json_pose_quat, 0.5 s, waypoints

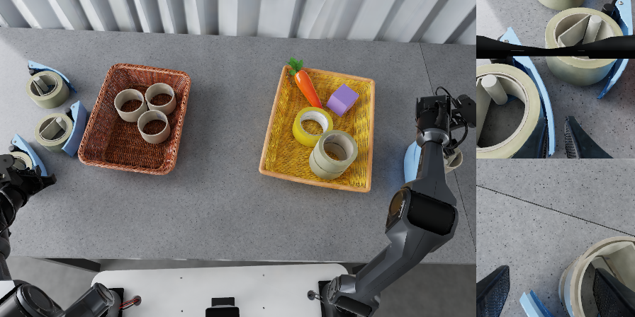R 387 -583 98, 14 -57 -81, -97 -24 0, 64. L 317 467 82, 74 15 -65, 21 -98 2, 15. Camera -2 -1 868, 40 -5 -92, -4 -100 4
{"right": {"position": [0.387, -0.583, 0.098], "rotation": [0.190, 0.750, -0.586, 0.240], "gripper": 0.064}, "left": {"position": [0.317, 0.467, 0.082], "rotation": [0.036, -0.903, -0.101, -0.415], "gripper": 0.015}}

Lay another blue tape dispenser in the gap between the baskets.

{"right": {"position": [0.387, -0.584, 0.100], "rotation": [0.191, 0.750, -0.586, 0.239], "gripper": 0.033}, "left": {"position": [0.319, 0.450, 0.087], "rotation": [0.024, -0.906, -0.073, -0.416], "gripper": 0.057}}
